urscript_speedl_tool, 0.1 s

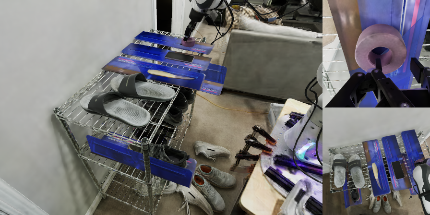R 153 447 1074, -27 95 13, -41 1 -91, 46. Camera 641, 0 69 72, 100 0 0

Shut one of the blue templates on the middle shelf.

speedl(in_tool([0.210, -0.059, -0.097, -0.07, -0.01, -0.01]), a=5)
rq_move(120)
